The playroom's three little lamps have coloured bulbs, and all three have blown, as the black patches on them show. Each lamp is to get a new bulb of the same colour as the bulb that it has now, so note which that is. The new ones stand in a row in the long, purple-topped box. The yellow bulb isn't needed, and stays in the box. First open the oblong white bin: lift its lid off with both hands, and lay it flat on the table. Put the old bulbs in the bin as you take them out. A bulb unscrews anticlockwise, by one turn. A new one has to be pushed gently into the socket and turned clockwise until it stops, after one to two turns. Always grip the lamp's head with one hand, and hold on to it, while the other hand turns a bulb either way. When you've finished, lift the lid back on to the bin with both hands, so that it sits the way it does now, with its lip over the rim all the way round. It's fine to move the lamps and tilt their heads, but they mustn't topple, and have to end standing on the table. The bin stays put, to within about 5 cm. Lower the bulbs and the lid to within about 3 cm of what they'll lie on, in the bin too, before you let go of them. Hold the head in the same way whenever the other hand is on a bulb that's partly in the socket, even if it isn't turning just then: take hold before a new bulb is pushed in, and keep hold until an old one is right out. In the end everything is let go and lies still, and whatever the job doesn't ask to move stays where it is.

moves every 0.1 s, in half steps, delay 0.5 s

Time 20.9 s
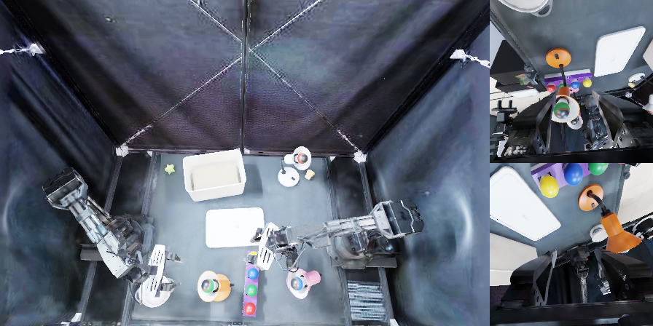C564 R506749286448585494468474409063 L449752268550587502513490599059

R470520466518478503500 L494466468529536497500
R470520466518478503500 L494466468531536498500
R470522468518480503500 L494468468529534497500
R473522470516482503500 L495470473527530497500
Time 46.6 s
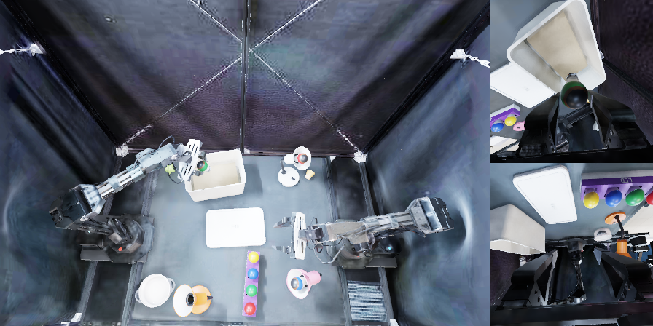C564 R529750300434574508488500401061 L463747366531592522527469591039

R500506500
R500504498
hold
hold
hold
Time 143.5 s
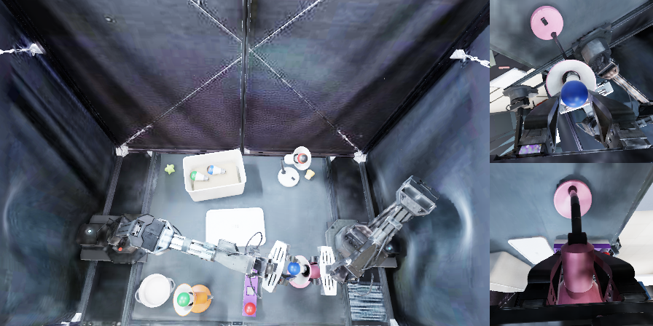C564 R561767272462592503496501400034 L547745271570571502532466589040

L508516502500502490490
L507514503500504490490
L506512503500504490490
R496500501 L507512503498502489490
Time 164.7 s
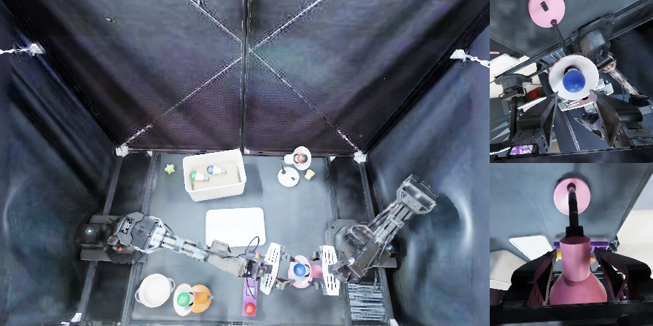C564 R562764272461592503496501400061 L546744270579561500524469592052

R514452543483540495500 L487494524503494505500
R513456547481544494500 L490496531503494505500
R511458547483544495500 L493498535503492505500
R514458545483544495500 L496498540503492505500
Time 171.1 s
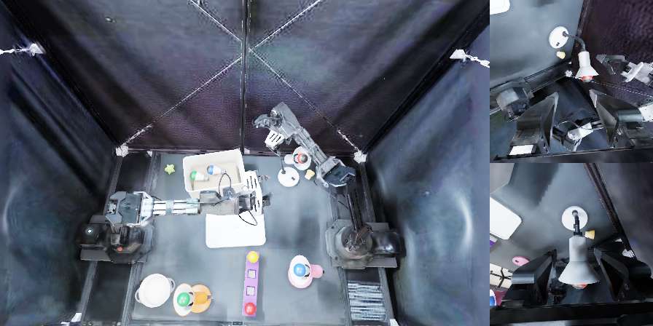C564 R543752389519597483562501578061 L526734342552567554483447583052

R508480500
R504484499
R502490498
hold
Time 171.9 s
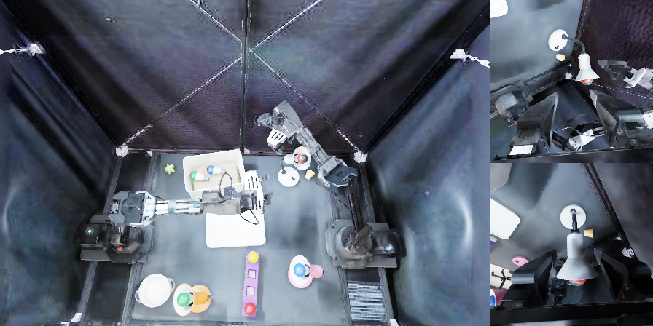C564 R545750389518597484563501578061 L526737343550567555484446582052

R507516495496500497500
R516532491493498493500
R523544488490498488500
R525548485487498485500
R526548481485498481500
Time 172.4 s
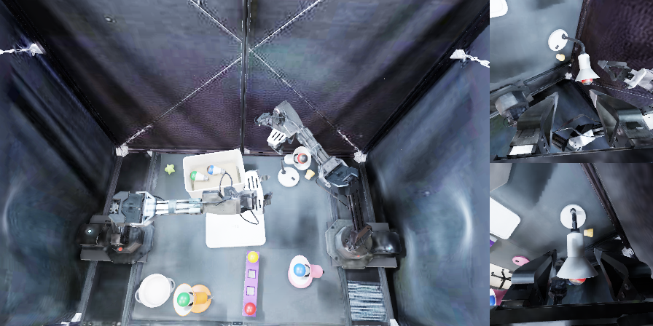C564 R545750389518597484563501578061 L526736343550567555484445582052

R526548481482498478500
R524544480482498478500
R517540485483500480500
R511540488485500483500
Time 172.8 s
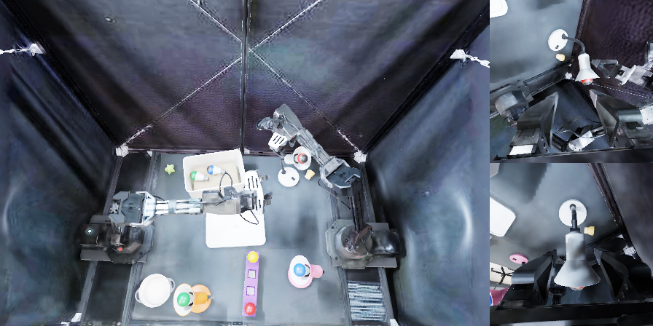C564 R548756387523595480563501578061 L526736343550567555484445582052

R509536487487498485500
R509534487489498486500
R508532489488498488500
R506528491490498490500
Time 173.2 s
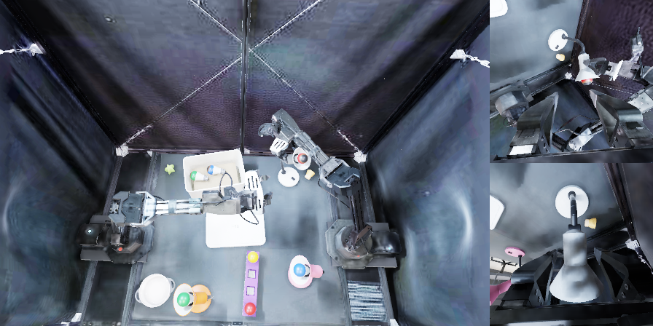C564 R553761384533591473563501578061 L526736343550567555484445582052

R504528491490500490500
R504528489490498488500
R504528491490498490500
R502524492491498492500
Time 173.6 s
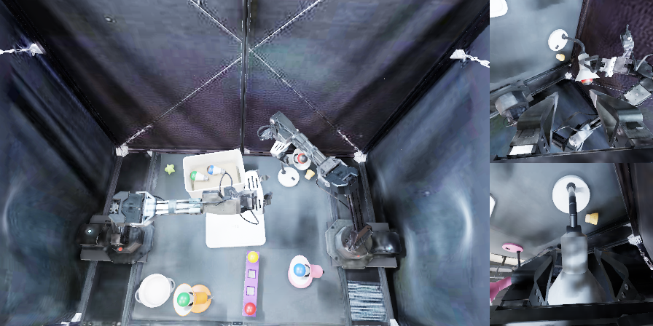C564 R556764383539586468563500578061 L526736343550567555484445582052

R497518493493498495500
R497516495495498495500
R497516495495498495500
R495516495
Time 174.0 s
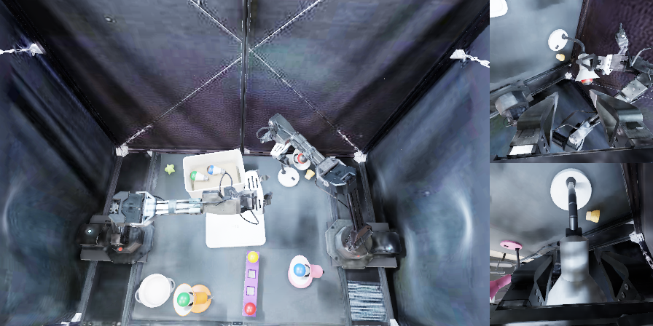C564 R557767382543583465563501578061 L526736343550567555484445582052

R495510495
R494506497
hold
hold
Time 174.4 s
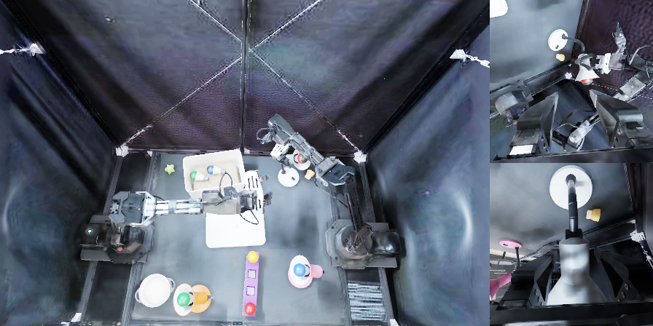C564 R558768381544582463563501578061 L526736343550567555484445582052

hold
hold
hold
R500498502502500502460
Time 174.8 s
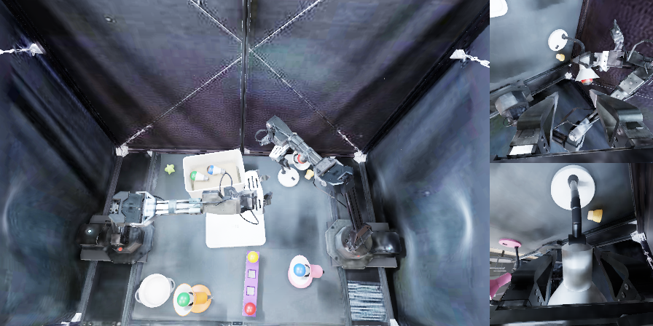C564 R557769380546581462562501578061 L526736343550567555484445582052

R500500500500500500460
R500498500500500500460
R500498500500500500465
R500498500500500500465
R500500500500500500465
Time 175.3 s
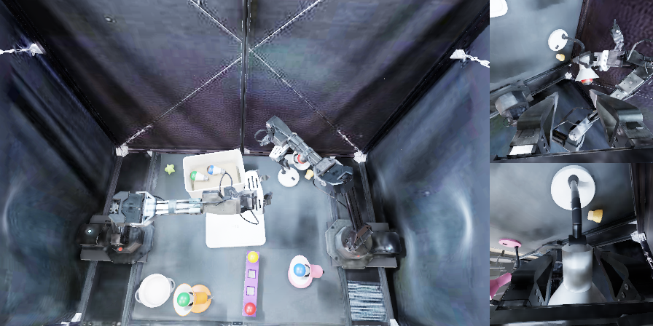C564 R557769380546581462562501578055 L526736343550567555484445582052

R500494500
R500490498
R500484492500508500490
R497478483500516500490 L500500502
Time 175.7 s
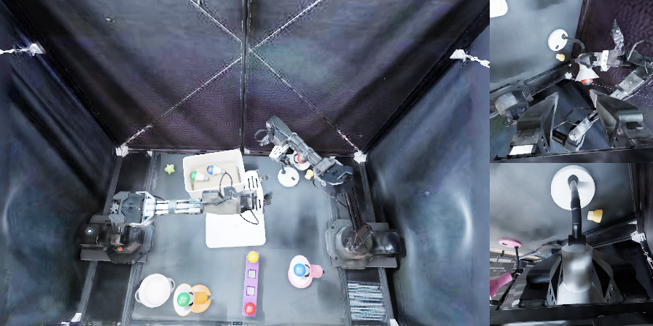C564 R557769381546581462562501578036 L526736343550567555484445582052

R495478473502528500490 L500502502
R495476464502538502490 L502502502
R495474460502542502490
R497474461502546502490 L502502502
R499476465504548503490 L501504504
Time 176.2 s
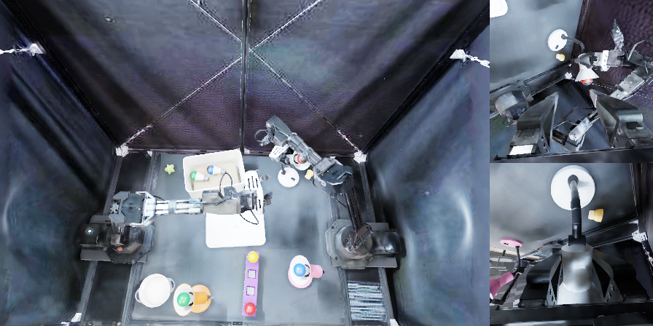C564 R557769380545580461564501577036 L526736343550567555484445582052

R496480467501546504490 L501506504
R494480468501546504490 L503504505
R494482470501546504490 L501504504
R491482472501546504490 L502502502
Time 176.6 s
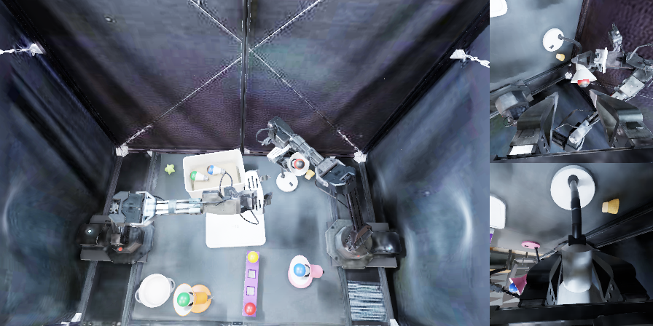C564 R554768374537580452579500561036 L526736343550567555484445582052

R492484476501548504490 L502502502
R492484480501548504490 L504502503
R491484482502548502490 L504502503498498500500
R491486486502548502490 L501502504
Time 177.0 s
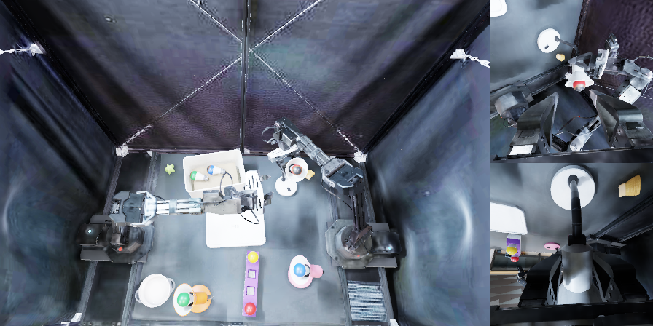C564 R552768368522580444593499537036 L527737344550567555484445582052

R489486486501546504490 L502504502
R488486489501546504490 L502502502
R489486492501548504490
R489486496501548504490 L502500502
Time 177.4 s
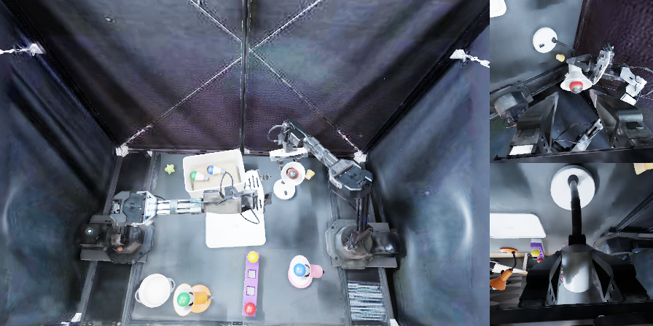C564 R550767365506580441600499509036 L527737344550567555484445582052

R488486498501548504490 L503502505
R489486502501548504490 L504502503
R489488502499548504490
R491490504499546504490 L502500502
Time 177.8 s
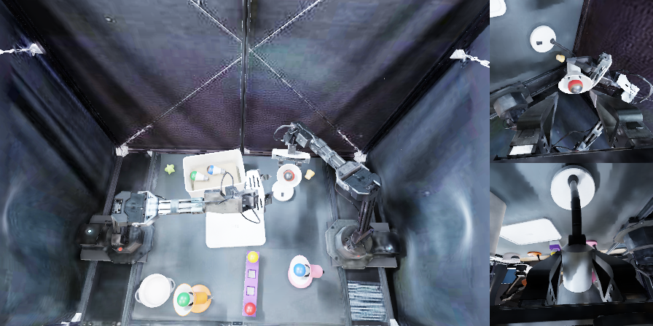C564 R547767363491581442598498482036 L527738345550567555483446582052

R491492506501544504490 L502502502
R493496505501532506490
R495502503501522504490 L502502502
R498506500499514504490
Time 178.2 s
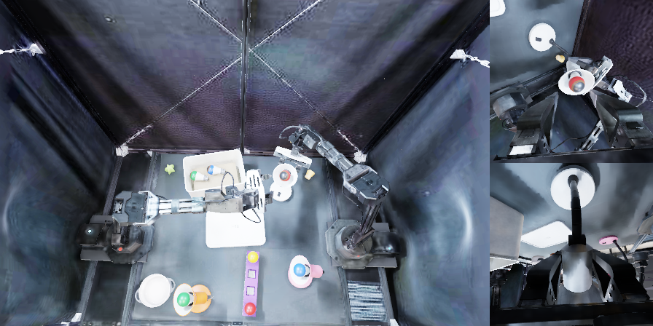C564 R545767363475582448589498455036 L528739345550567555483446582052

R500506500499510504490 L502502502
R500502500499506504490
R500500500500504502490
R500502500502504498490 L502498502
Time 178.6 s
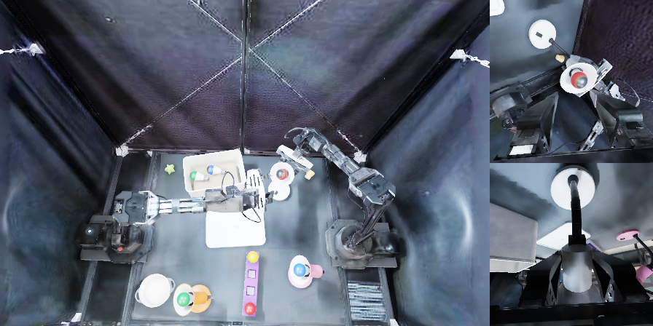C564 R544768364465582455578499437036 L528739346550567555483446582052

R500506500509504494490 L502500500
R500508500514504489490
R500510498520502483490
R502510500522502482490 L502502502
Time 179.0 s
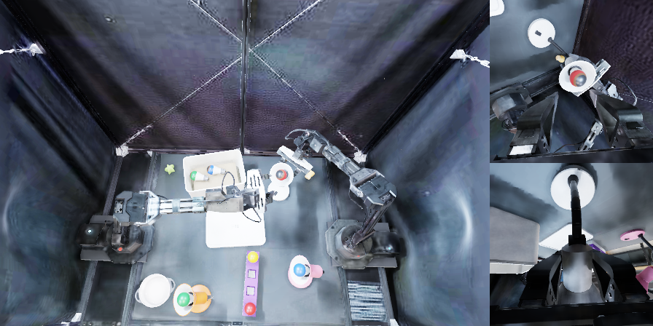C564 R544769364463582456576499435036 L528739346550567555483446582052

R502510500517502485490 L502502502
R502508500514502489490 L502502502
R502506500507502495490
R500504500
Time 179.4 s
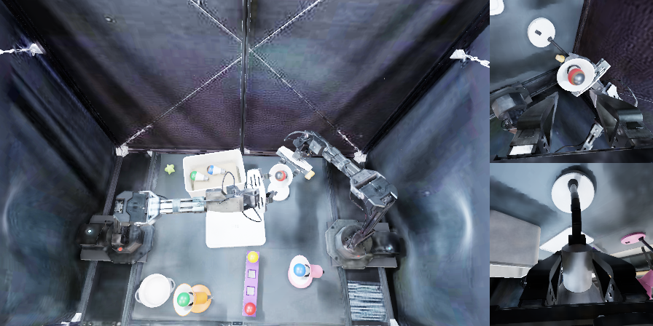C564 R544770364467586461575499434036 L528739346550567554483446582052

hold
hold
hold
hold
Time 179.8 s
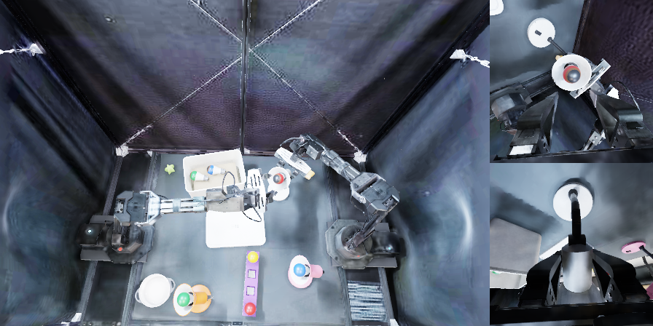C564 R544771364474592469576500435036 L529740346550568554483446582052

hold
hold
hold
hold
hold
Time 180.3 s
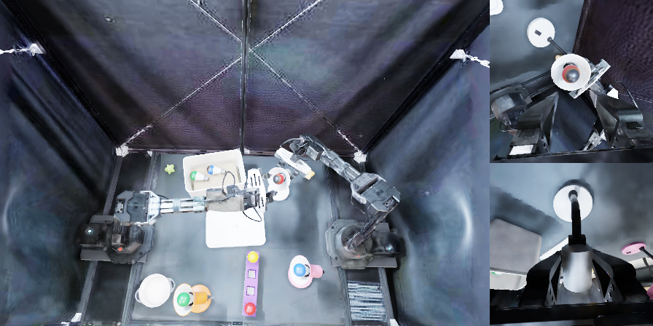C564 R544771364474592470575500434036 L529739346550567554483446582052

L505508505
L509514508502502502500
L517522518504506503500
L524530523506508503500
L525534527506506503500
L525532527504504501500
L517522518
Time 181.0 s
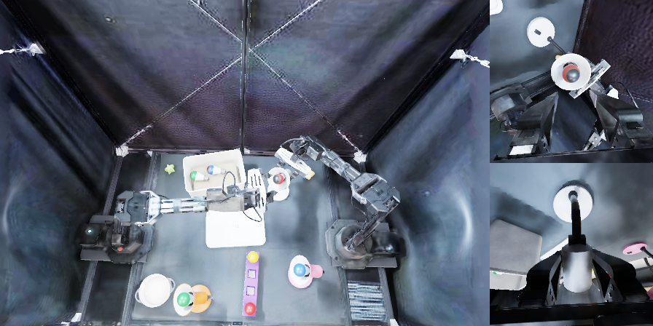C564 R544771364474592471575500434036 L529740347550567554483446582052

L515516515
L515516515
L514514513
L509512514
